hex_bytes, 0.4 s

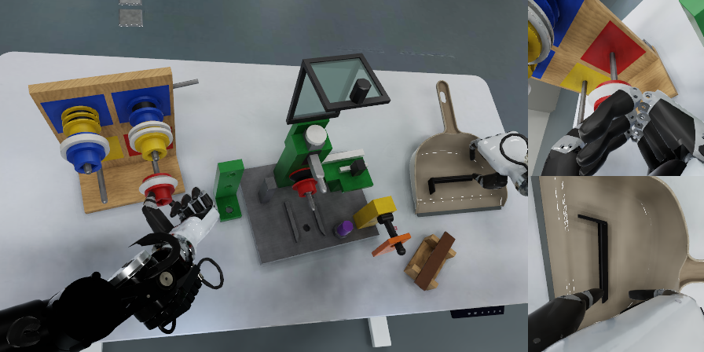R 600 695 370, -7 97 24, -16 -25 95, 29, tips -33 99 196, -38 152 215, -44 110 161, -64 116 153, -85 122 146. L -61 664 239, -61 47 64, 67 74 9, 34, tips 40 105 193, 43 174 206, 46 120 151, 68 124 144, 89 128 137. Camera 762, 16 90 40, 98 -18 0

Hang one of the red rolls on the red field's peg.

800800800800800800A8E80080080080080080080080080080080080080080080088B7F78CF8028057FBCC2800800800800800800800800800800800800800800800
